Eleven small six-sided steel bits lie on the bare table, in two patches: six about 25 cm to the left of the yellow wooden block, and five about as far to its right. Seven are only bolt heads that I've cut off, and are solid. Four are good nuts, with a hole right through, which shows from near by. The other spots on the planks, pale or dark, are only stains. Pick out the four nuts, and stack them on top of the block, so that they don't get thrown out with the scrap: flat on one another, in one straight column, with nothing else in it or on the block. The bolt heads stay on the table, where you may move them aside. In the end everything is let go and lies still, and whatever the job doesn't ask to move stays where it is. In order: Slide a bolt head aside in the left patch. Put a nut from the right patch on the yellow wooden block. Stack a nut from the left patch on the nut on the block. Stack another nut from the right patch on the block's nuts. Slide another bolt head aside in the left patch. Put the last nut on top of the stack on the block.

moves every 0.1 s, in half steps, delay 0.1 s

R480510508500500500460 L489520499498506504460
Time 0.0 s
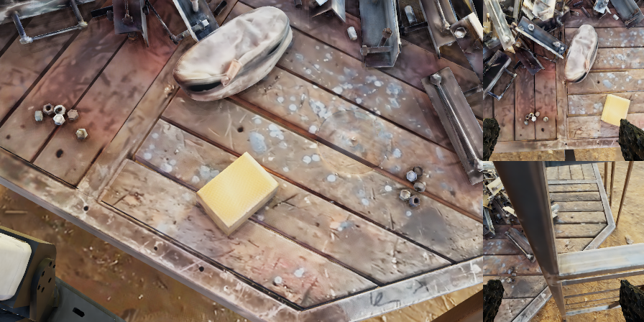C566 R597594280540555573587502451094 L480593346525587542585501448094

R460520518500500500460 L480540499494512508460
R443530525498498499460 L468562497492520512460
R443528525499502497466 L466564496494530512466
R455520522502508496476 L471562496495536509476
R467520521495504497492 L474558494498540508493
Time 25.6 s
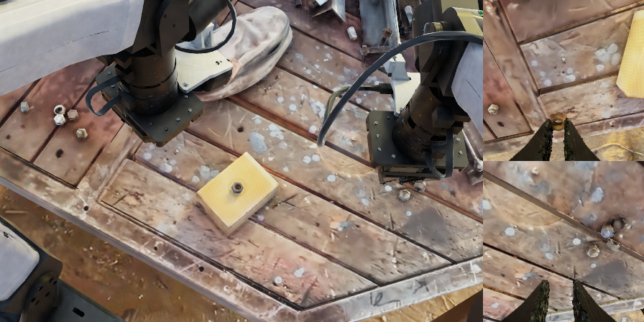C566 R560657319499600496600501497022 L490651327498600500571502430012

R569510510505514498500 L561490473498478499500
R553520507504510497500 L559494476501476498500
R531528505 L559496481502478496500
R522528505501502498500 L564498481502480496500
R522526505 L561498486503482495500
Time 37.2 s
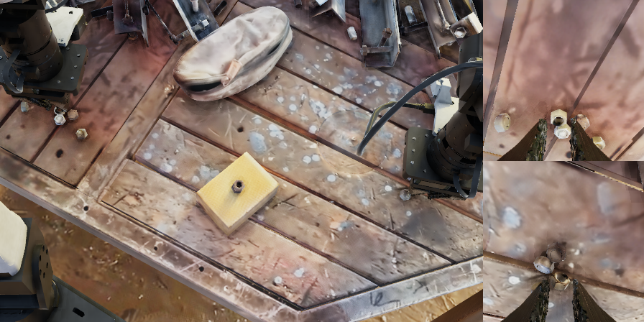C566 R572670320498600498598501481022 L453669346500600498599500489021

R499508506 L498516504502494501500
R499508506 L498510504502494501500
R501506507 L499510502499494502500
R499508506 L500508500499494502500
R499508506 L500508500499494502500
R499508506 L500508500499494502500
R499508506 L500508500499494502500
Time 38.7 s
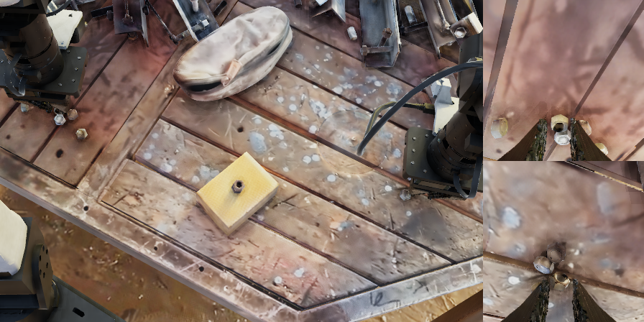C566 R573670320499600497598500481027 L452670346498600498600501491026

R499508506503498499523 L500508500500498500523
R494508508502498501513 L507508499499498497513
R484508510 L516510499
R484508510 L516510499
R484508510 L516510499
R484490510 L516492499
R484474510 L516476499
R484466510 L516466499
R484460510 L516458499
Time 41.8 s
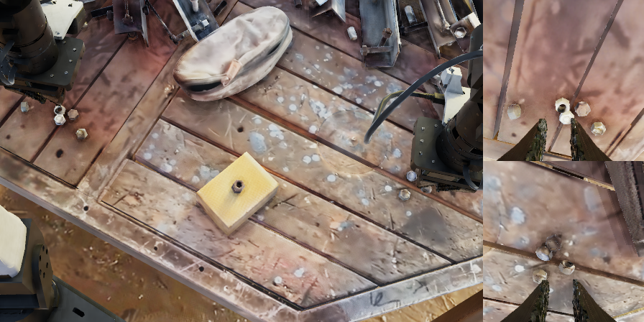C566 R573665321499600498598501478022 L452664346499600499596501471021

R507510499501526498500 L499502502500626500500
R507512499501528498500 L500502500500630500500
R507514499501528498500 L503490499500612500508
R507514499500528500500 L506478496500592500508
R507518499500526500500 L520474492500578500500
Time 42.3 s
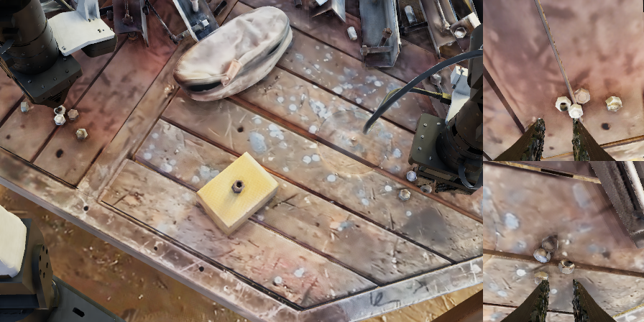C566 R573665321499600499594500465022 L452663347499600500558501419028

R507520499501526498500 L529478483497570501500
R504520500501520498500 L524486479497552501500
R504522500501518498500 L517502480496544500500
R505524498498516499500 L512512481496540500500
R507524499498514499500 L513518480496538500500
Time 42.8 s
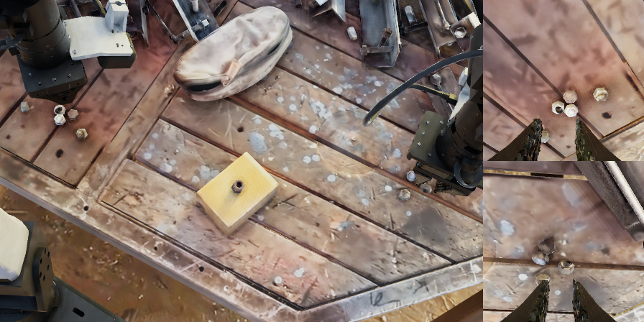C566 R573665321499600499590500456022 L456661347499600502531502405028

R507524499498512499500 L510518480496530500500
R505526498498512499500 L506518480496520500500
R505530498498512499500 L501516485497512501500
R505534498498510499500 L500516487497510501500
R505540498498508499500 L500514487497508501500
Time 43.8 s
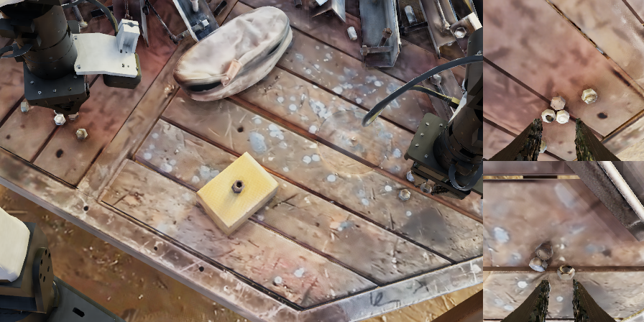C566 R573667321499600500587501451022 L458663345499600500518500402028

R505534498
R505534496
R505534496
R505530496
R505526496
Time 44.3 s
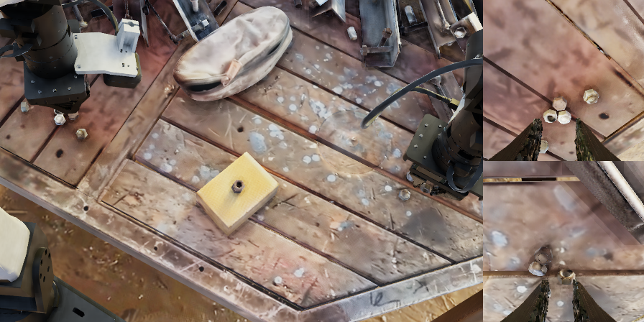C566 R574669321500600501587501450022 L458663345499600500518500402028

R505520496
R503510495
R504504497
hold
hold
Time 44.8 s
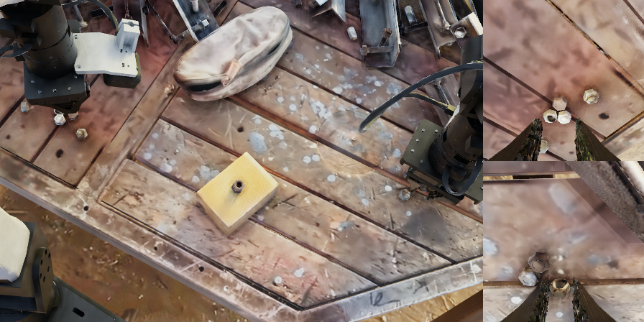C566 R574671321499600499586500449022 L458663345499600500518500402028

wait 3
R500500500498500499487 L499506497500504500500
R500500500500500500487 L497510496500508500500
R500498500500500500494 L496514498500510500500
L496516503502514501500
R498498499513500493500 L496516507503512499500
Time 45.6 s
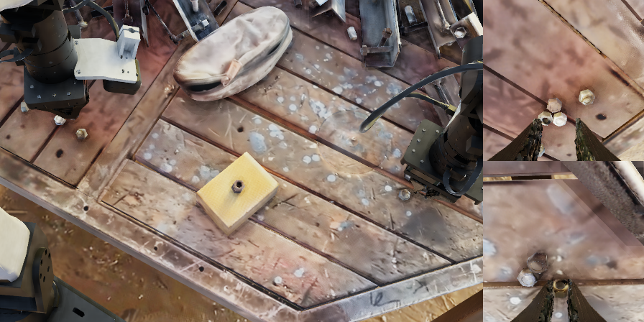C566 R574671321499600500586500449014 L458664344499600499514499401028

R499498497526500484500 L495520506502510501500
R499496497537500476505 L496522507500506500500
R503496499542500470500 L497522505
R503494508546500467500 L497522505
R504492511548500468500 L497520505
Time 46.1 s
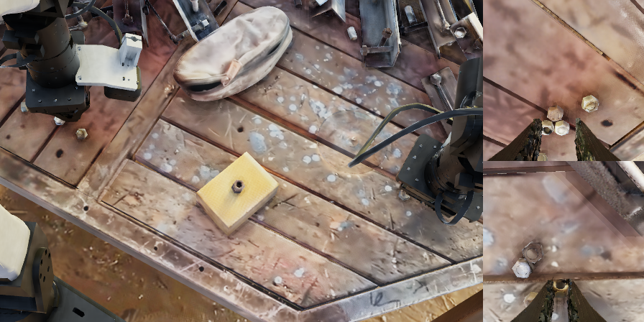C566 R574671319511597520586501449014 L458667344499600499511499401028

R504492511548500468500 L497520505
R504492511548500468500 L497518505
R504490511548502468500 L496516503
R504490511549502469500 L496516503
R504492511536502478500 L496512503
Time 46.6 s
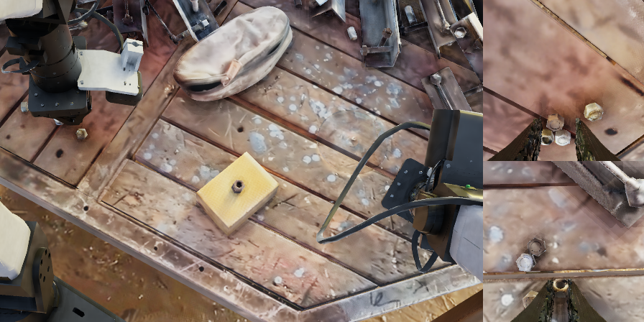C566 R574671319527584546586500449014 L458669344499600500511500401028

R504492511521502486500 L498510504
R504494509511500492500 L498508504
R504494506507500495500 L496506503
R502494505505500494516 L496506503
R502494505505500496516 L497506501
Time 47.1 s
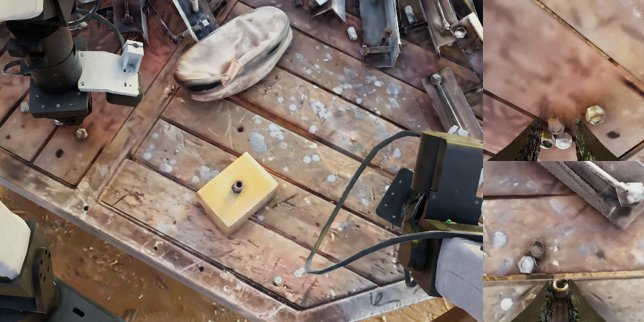C566 R574671319532579552586500449023 L458670344499600500510500401028

R500494504505500496511 L497506501
R497496505 L497502501
R497496505
R497496505
R498480504
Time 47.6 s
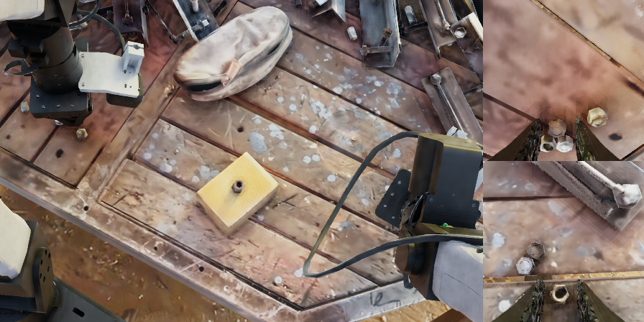C566 R574671320533578553586499449029 L458671344499600500509500400028

R500466504
R501444503
R501426503
R501420507
R501428512492500507492
R500446504477500515492
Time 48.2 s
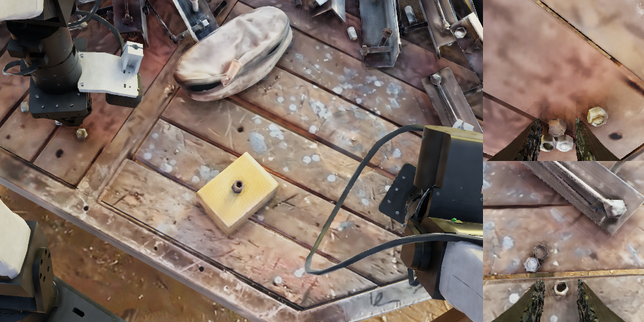C566 R574663321532579552586499449024 L458671344499600500510500400028

R499460497464500522495
R496474487456498529500
R494496472447498534500
R489506461442498535500
R483512458442498535500
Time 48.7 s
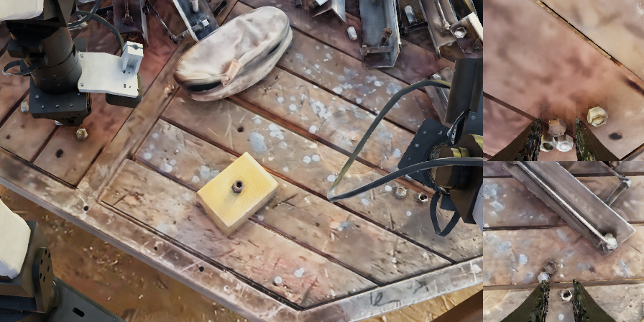C566 R575657325522591534586498448022 L458671344499600500510500400028

R482514457443498536500
R482516457443498536500
R482516455442498538500
R482512455454498533500
R481510454464498527500
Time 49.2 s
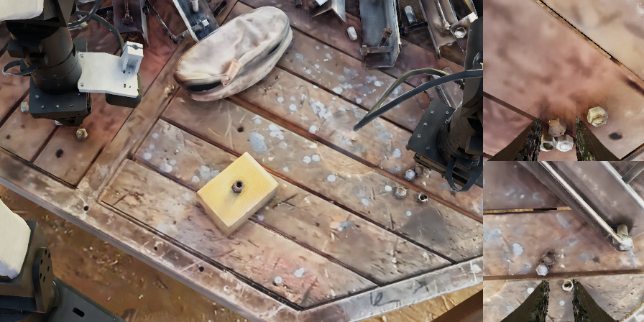C566 R575661325509599512586498448022 L457671344499600500510500400028

R481506454471498521500
R483500467480498517500
R488494476486498515500
R491488478489500512500
R492486480490500511500
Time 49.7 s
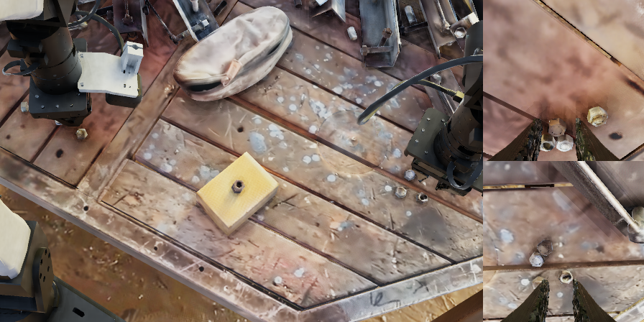C566 R574664322504600503586498449022 L457671344499600500510500400028

R494488481490500511500
R493488483490500511500
R494490481491500509500
R494496481492500507500
R493500483493500505500
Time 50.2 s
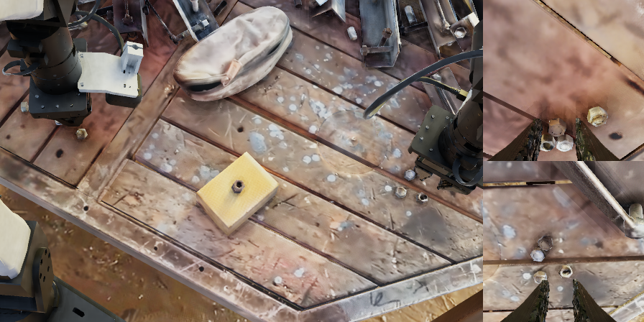C566 R573662320501600501586500449022 L457671344499600500510500400028

R496500491
R497500496
hold
hold
hold
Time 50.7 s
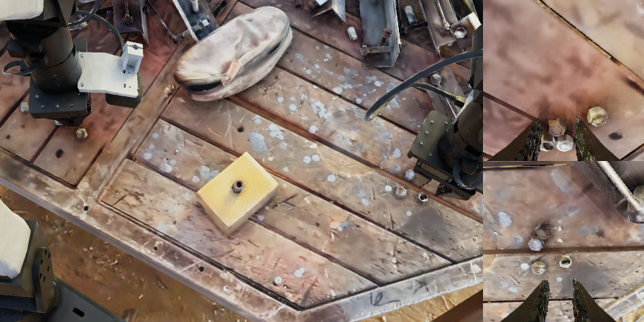C566 R573662319499600498586500449022 L457671344499600500510500400028

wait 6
R502500501501494498505 L500500500500500500480
R502502501501488498505 L500500500500500500480
R503504499501482498500 L500500500500500500490
R504506497501478498500
R504508497501476498500 L513498500
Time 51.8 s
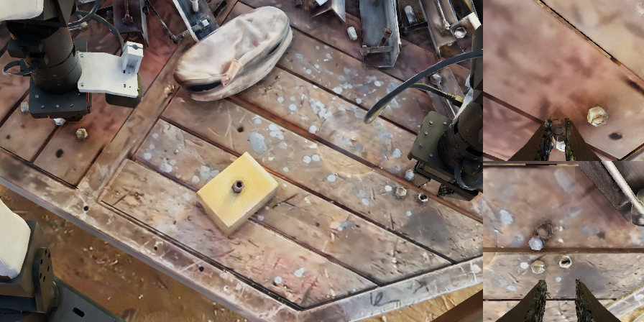C566 R573662319499600498590500455026 L457671344499600500510500400013

R505508496501476498500 L524496501
R505510496501476498500 L535494502500500500505
R505512494501476498500 L542490501
R505514494501476498500 L532490503
R504514493501476498500 L518492505
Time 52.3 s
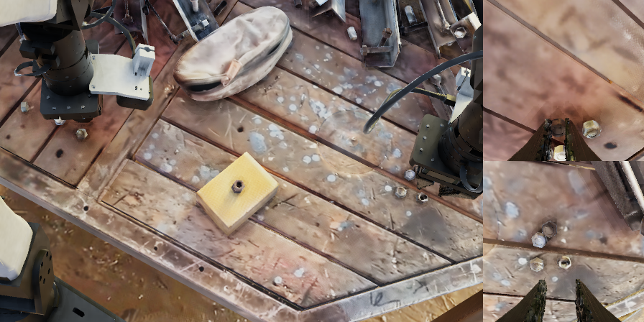C566 R573663318499600498594500467026 L462671344499600500508500400013

R505514494503476499500 L508492506
R505514496503478499500 L508490506
R505514496503478499500 L508490506500498500516
R504512497503476499500 L506490505500498500516
R502514496503476499500 L506476505500500500511
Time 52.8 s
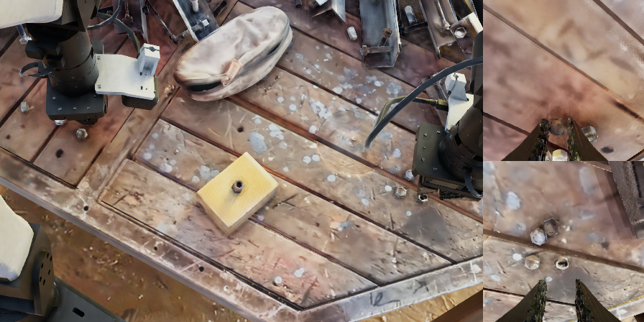C566 R573664318499600498598500480026 L463670344499600500510500400028

R502514496503478499500 L504462505
R502516496503480499500 L502444501
R503516499503480499500 L502428496
R503516499503484499500 L475432501503500499492
R503518499503488499500 L454446501503500499492
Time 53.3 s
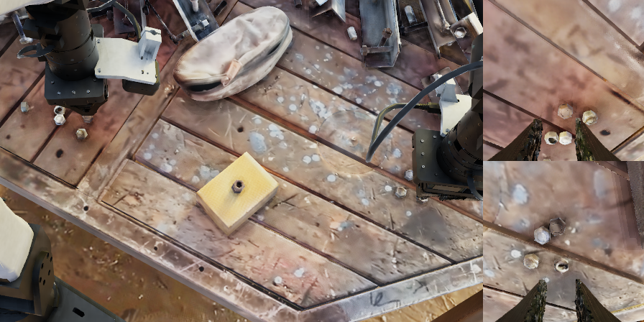C566 R573665318499600498600501492026 L462661346499600500511500401023

R502520496501490498500 L443466502500502500495
R502518496501494498500 L453478499
R502520496 L472492502503508499500
R502520496 L481506502503510499500
R501522494 L481514502503508499500
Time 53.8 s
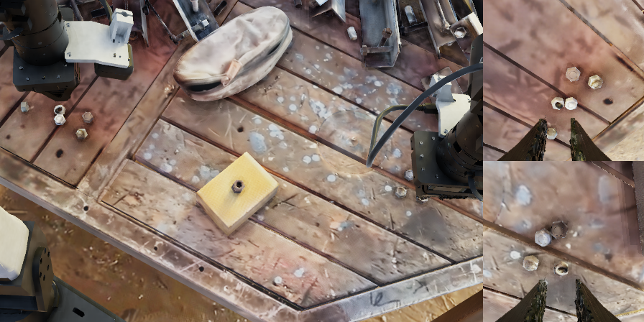C566 R573666318499600499600501494026 L455659346499600499512499401021

R503522495 L480520503503506499500
R502520496 L487520503503506499500
R502522496 L492518503503468499500
R502524496 L496514503503428499500
R502528496 L496514503503394499500
